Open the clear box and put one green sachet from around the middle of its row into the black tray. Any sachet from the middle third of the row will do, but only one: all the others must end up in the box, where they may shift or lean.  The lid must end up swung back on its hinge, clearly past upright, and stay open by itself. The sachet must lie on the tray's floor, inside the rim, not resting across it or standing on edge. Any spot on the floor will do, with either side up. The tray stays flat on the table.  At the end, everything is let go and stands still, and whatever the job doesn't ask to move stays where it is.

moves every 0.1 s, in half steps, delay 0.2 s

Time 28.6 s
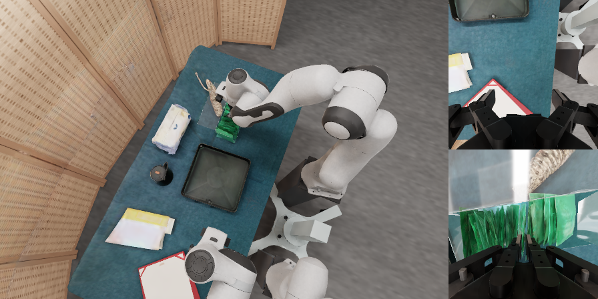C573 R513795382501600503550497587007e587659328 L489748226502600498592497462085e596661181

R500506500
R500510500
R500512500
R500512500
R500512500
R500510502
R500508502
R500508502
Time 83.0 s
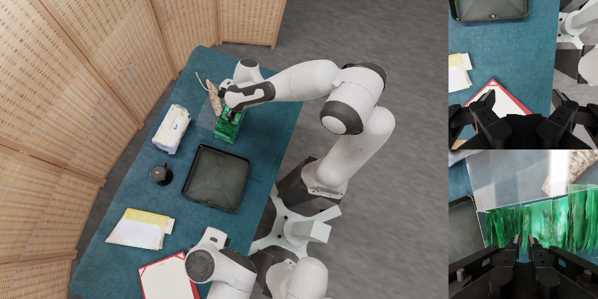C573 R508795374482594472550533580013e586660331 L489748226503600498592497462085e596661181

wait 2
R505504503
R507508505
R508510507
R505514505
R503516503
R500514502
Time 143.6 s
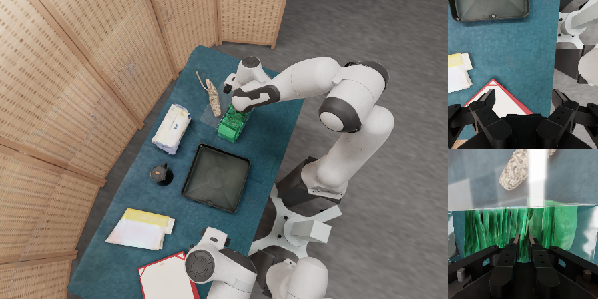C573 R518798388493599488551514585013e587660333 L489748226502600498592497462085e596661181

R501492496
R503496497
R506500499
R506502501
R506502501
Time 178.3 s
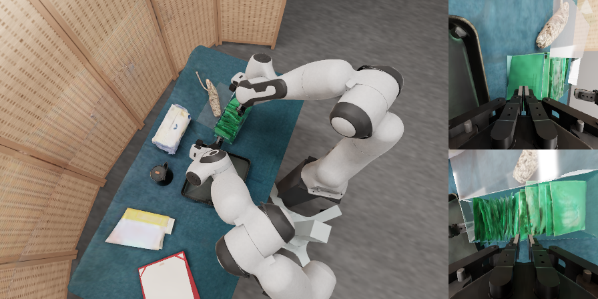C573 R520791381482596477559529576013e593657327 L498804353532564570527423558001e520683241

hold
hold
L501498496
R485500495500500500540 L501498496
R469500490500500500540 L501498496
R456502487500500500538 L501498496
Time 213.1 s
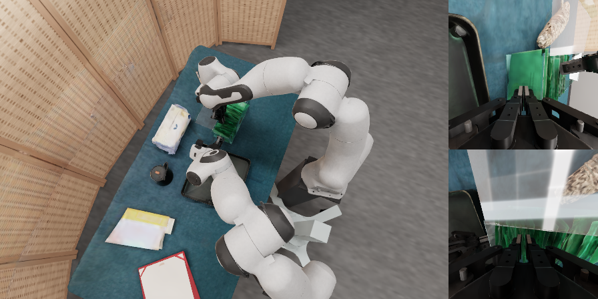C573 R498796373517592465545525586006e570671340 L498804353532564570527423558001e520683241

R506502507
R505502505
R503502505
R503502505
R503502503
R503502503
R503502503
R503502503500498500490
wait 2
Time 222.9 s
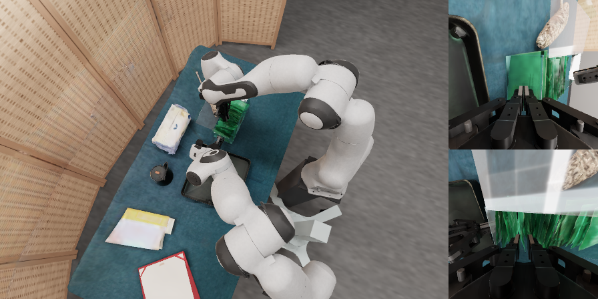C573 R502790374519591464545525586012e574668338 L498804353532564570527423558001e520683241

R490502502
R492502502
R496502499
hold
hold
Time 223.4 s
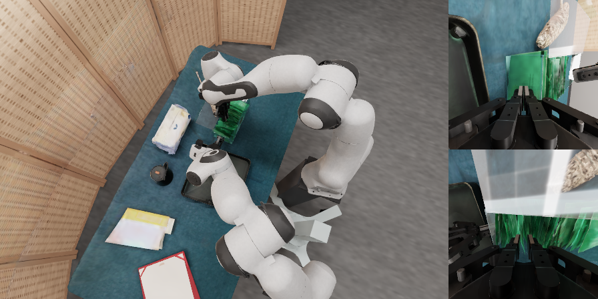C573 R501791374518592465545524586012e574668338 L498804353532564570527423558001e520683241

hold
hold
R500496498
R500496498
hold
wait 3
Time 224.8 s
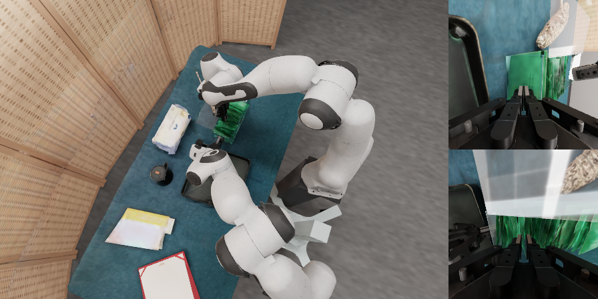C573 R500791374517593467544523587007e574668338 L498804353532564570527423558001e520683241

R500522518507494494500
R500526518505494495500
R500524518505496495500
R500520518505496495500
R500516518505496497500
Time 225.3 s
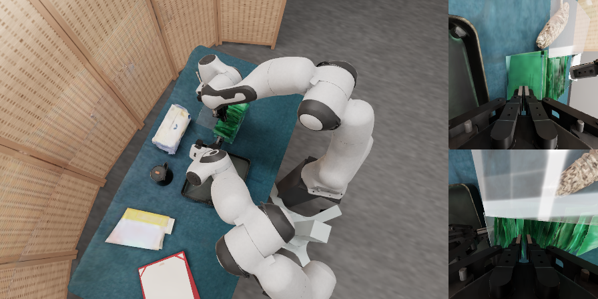C573 R500792374519593470542520588007e573668338 L498804353532564570527423558001e520683241

R500512518505496497500
R500512518505496497500
R502512518505496495500
R499510515503496495500
R496508511
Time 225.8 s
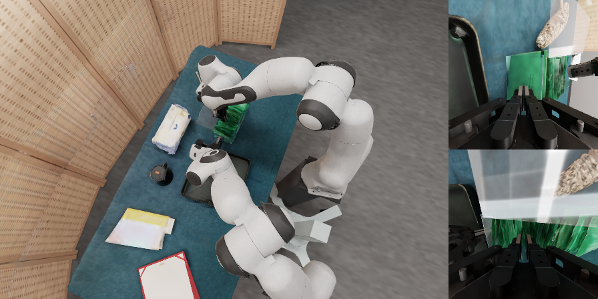C573 R500793375520594471542519589007e572669338 L498804353532564570527423558001e520683241

R495504507
R497500505
hold
R502496500
R503496497
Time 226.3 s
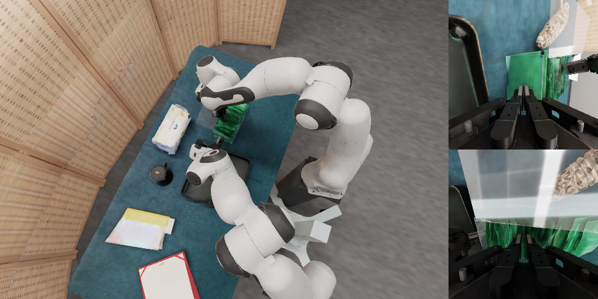C573 R500795377521594472541517590007e571670339 L498804353532564570527423558001e520683241

R505496495
R505496495
R503496497
R502496498
hold
hold
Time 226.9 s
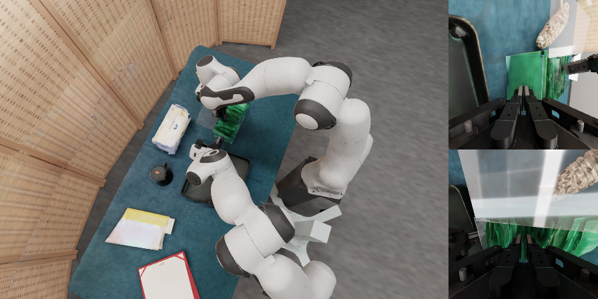C573 R500795377522594472541517590007e571670339 L498804353532564570527423558001e520683241

hold
R502502498
R502506498
R502508498
R502512498
R501514496
R501516496
R501516496
R502516498
R500514498
R500514500
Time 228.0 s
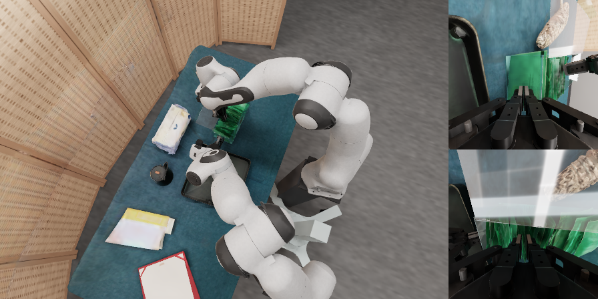C573 R500795376522593472541517590007e571671339 L498804353532564570527423558001e520683241

R500512500
R498510500
R498510500
R498510500
R498510500
R498508500
R498506500
hold
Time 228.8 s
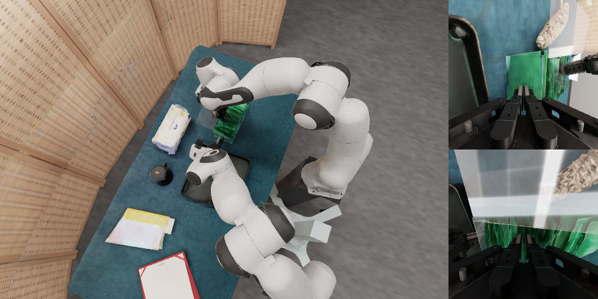C573 R500796376523593471541518590007e570671339 L498804353532564570527423558001e520683241

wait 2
R502488500
R502474500
R502474500
R504476499
R504480499
R505482497
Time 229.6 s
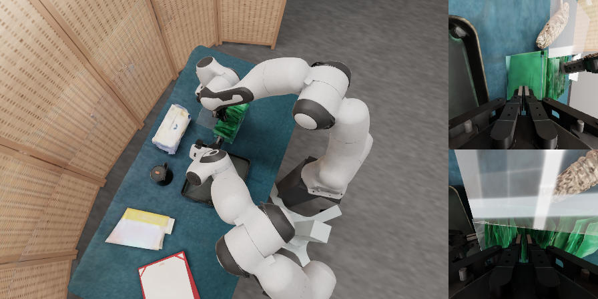C573 R500796377522594472541517590007e570671339 L498804353532564570527423558001e520683241

R505484497
R505484497
R505484497
R507488496
R507490496
R507496496
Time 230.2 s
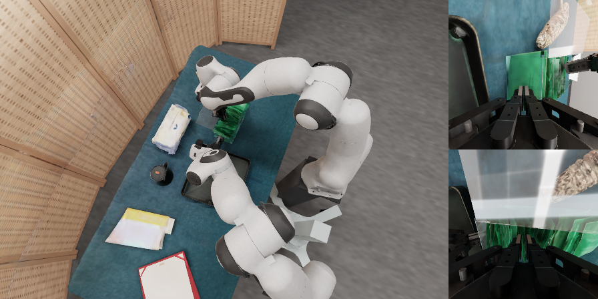C573 R500794377521594473541517590007e571670339 L498804353532564570527423558001e520683241

R503498497
hold
hold
R502500508502506500505
R505500515504510499505
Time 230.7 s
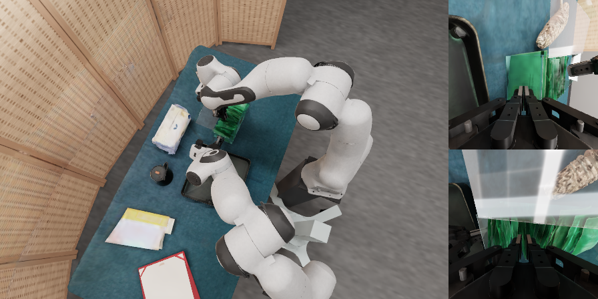C573 R501793376522594472541517590007e572669338 L498804353532564570527423558001e520683241

R509498523504512499500
R510498527506514499500
R507498521504510499500
R506498519506510499500
R504500520506508499500
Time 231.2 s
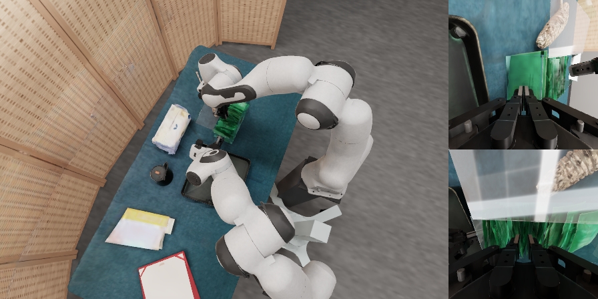C573 R502793379521594472546516587012e572669339 L498804353532564570527423558001e520683241

R503500516506508499500
R503502516504506499500
R501506516504504501500
R499510516
R499512515
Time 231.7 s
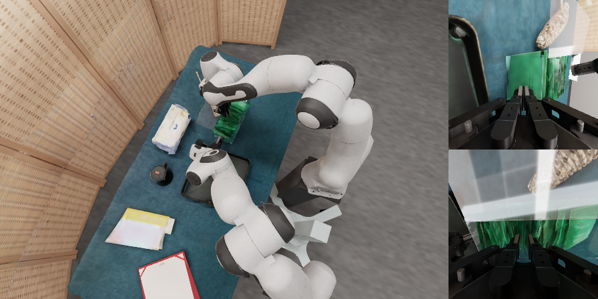C573 R503793381521594472551514585012e573669339 L498804353532564570527423558001e520683241

R496512511
R496512509
R494512510
R494512510
R494512510
R494510510
R495510507
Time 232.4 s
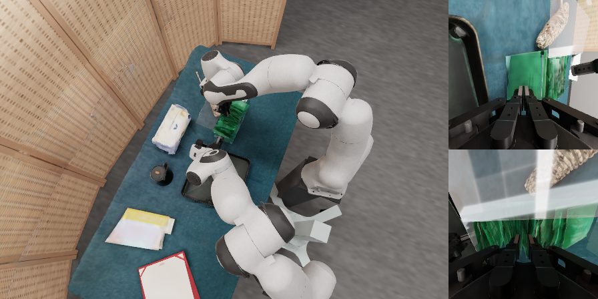C573 R504793382521594472552513584012e573669339 L498804353532564570527423558001e520683241

R495508505
R497506503
hold
hold
hold
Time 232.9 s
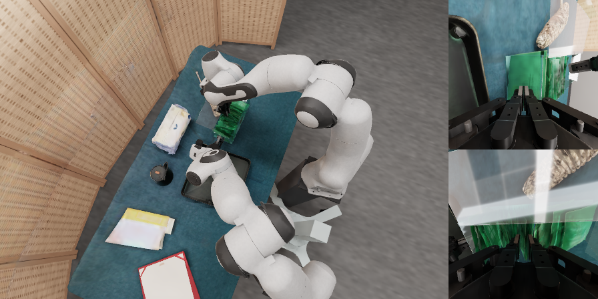C573 R503795382520594473552513585012e572670340 L498804353532564570527423558001e520683241

hold
hold
hold
hold
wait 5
R500504500
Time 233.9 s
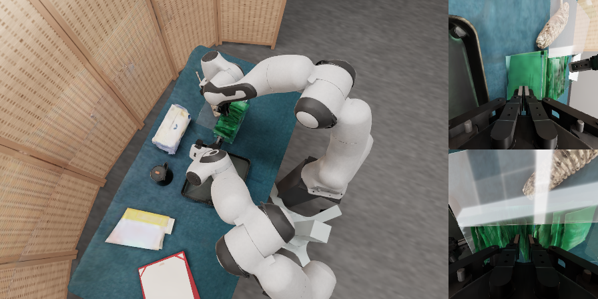C573 R503795383520594474552513585012e572670340 L498804353532564570527423558001e520683241

R498506500
R498510498
R498514498
R498516498
R496516499
R496514501
R496514501
R496512501
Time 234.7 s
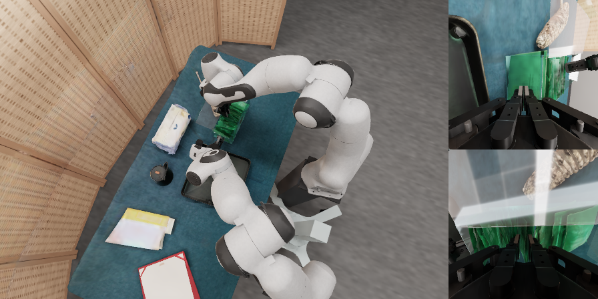C573 R503796382521594473552513585012e571670340 L498804353532564570527423558001e520683241

R496512501
R496512501
R496512501
R496512501
R496512501
R496510501
R496510501
R498492500
R498474500
R498476500
R500476498
R503480495
R507482494
R507482494
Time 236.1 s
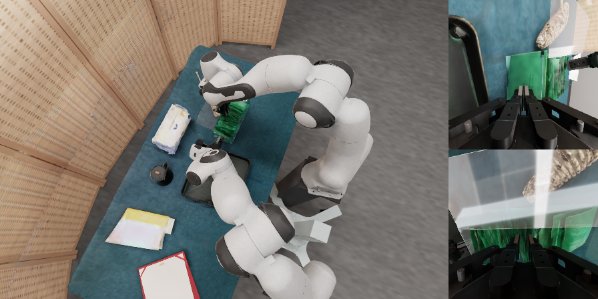C573 R502796383520595474551513585012e571671340 L498804353532564570527423558001e520683241

R507482494
R507482494
R509486494
R509490494
R507496494
R505500495
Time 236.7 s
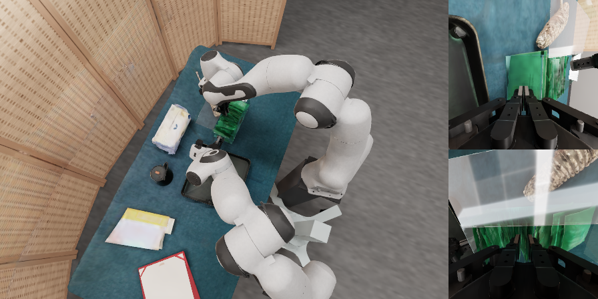C573 R502794383520595474551513585012e572670340 L498804353532564570527423558001e520683241

R505504497
R503504497
hold
hold
hold
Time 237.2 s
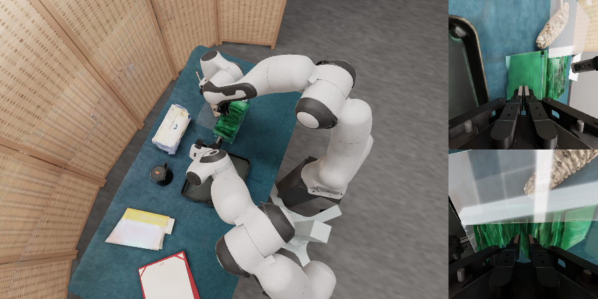C573 R503793382521594473551513585012e572670339 L498804353532564570527423558001e520683241

R495498495502496500495 L497502495
R492498490504492499495 L493502487
R490498482504488499500 L486502485
R487498478504484499500 L484502481
R487498476504484499500 L477502489
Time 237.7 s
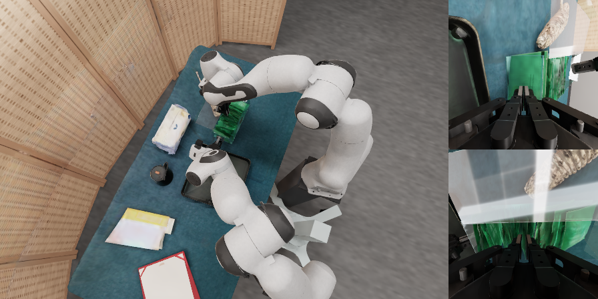C573 R503793382521594474550512586007e572669339 L497804353532564570527423558001e520683241

R487498478504484499500 L472502496
R490500484504486499500 L472502504
R493504487502488500500 L473502508
R494504493502490500500 L475504509
R497506497502494500500 L483504508
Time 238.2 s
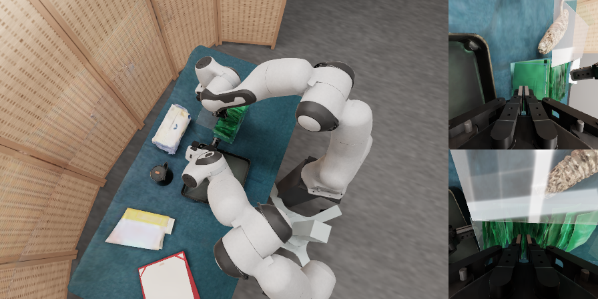C573 R501793378524595478543510590007e572669337 L493804352531564571527423557001e519684240

R496508499 L486504509
R496512499 L488504511
R494512499 L490502508
R494512499 L494502511
R492510502 L499502513495500497499
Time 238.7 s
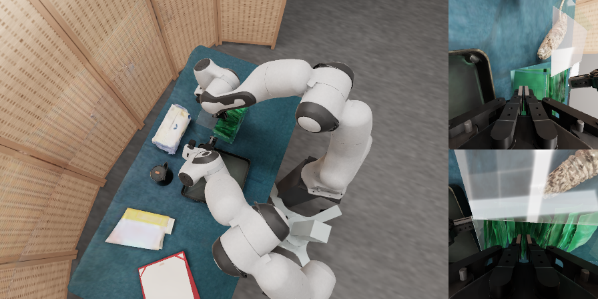C573 R501793377525594479541509591007e571669337 L490804353531563571528423557001e518685241

R492510502 L502504510495500497499
R490510502 L504504507495500497499
R490510502 L503504505493500497499
R490510502 L505502503494500499499
R493510504 L503502503
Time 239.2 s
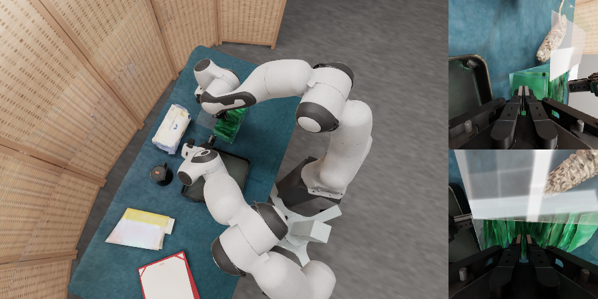C573 R501793377526594479541509591007e571669337 L489804355532563571527422557001e517686242

R495508503 L502502502
R497506503
R497502503
hold
R498498502
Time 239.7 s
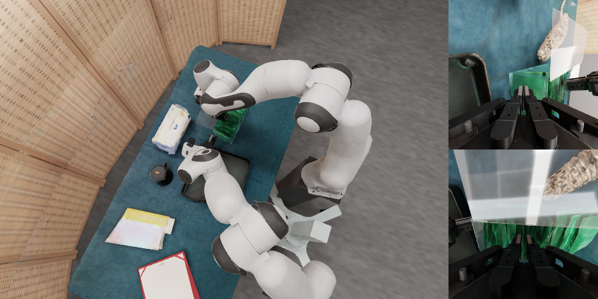C573 R500795377525595480540508591007e571669337 L489804355533564570527423558001e517687242

R498496502
R498496502
R498496502
hold
hold
hold
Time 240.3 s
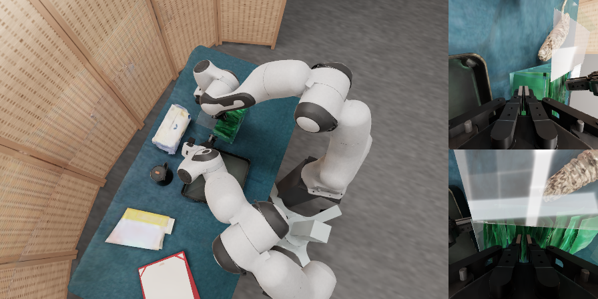C573 R500794377525595480540508591007e571670337 L489804355532564569527424558001e518687242

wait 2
R504504501 L502498502
R504506501 L502498502
R504510501 L505498503
R504512501 L503498503
R504512501 L503498505
R502512502 L503498505
R502512502 L503498503
R500512502 L503498503
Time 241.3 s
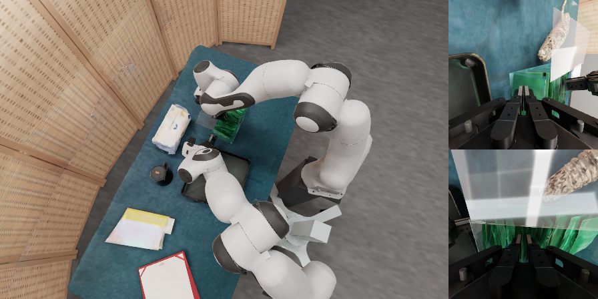C573 R500795377525595480540508591007e570670337 L490804356532565569527424559001e518687243

R500510502
R498508502
R498506502
R499504504
R499504504
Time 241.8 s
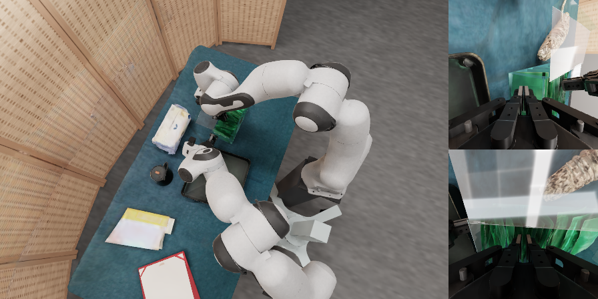C573 R500796377526594480540509591007e570670338 L490804356532565569528424559001e518687243

R498504502
R500504502
hold
hold
hold
hold
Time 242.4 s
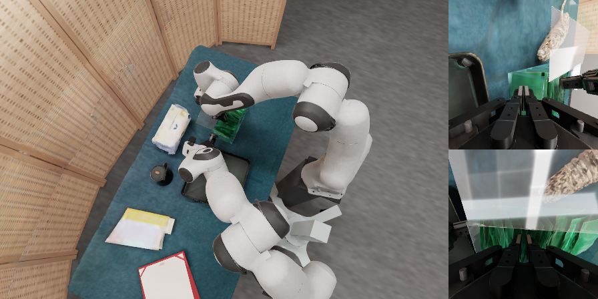C573 R500797377525595480540508591007e570670338 L490804356532565569527424559001e518687243

R502502500
R502504500
R502506498
R502506498
R502506498
R502506498
R502506498
R502506498
R502506498
R502506498
R502506498
R502506498
R501504494
R498502490
R497502486
R494500481
R493498477
R490498473
R489496470
R489496468
R489494468
R491494467
R492494471
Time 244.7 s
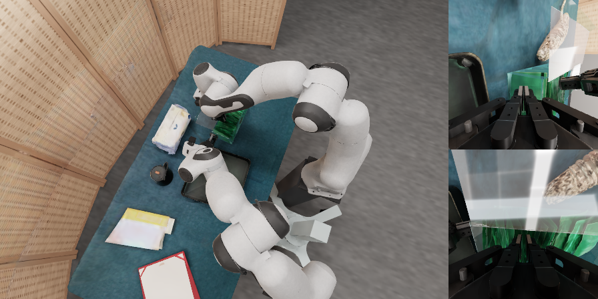C573 R499797376525595480539509592007e569671337 L490804356532565569527424559001e518687243

R495494475
R497496478
R498496480
R498496480
R498496480
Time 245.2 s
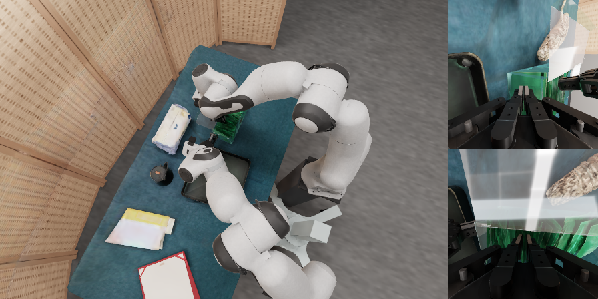C573 R498797374525595481538509592007e569670337 L490804356532565569527424559001e518687243

R498496482
R499496484
R501496484
R501496484
R501496485
